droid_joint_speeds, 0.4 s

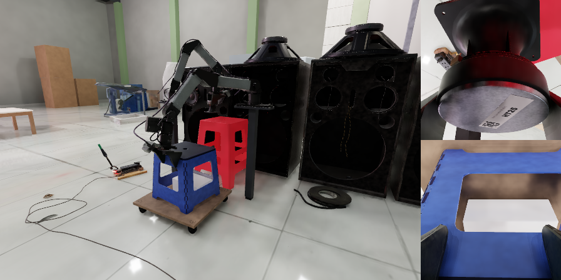R joints 150 175 124 -28 -6 -25, -439 -69 318, -23 0 -97, 8 100 -1, 87. L joints -46 111 66 -48 0 -11, 192 110 561, -3 5 -100, -58 -82 -2, 80. Camera -1141 -804 684, 80 55 -24, 57 -82 0

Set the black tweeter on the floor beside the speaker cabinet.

[-0.01, -0.03, -0.08, -0.02, 0.01, -0.05, 0.00, 0.33, -0.06, -0.23, 0.09, -0.05, 0.05, 0.40]
